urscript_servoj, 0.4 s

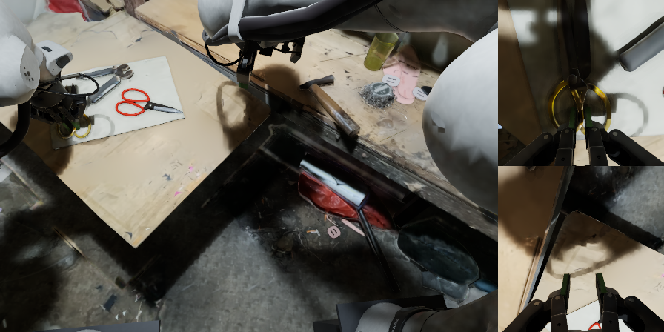R joints 36 27 -14 -105 10 132 125, 591 -41 129, 1 3 -100, -96 28 0, 33. L joints 14 26 -3 -126 3 151 -2, 545 402 19, 0 0 -100, 21 -98 0, 9. Camera 82 28 695, 43 -9 -90, -8 -99 6
servoj([0.6294, 0.4640, -0.2409, -1.8377, 0.1713, 2.3002, 2.1889]) # right
rq_move(156) # right
servoj([0.2440, 0.4507, -0.0587, -2.1972, 0.0528, 2.6429, -0.0402]) # left
rq_move(229) # left

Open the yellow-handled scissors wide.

rq_move(158) # right
servoj([0.2378, 0.4723, -0.0494, -2.1700, 0.0477, 2.6406, -0.0967]) # left
rq_move(129) # left
